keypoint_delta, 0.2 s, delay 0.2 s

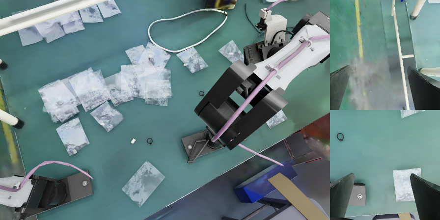R 286 546 352, -22 83 51, 94 3 35, 87. L -667 389 180, -29 54 79, 94 2 34, 87. Camera 709, 1 92 38, 100 -1 0

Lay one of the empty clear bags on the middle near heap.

R544534482510519466505515477
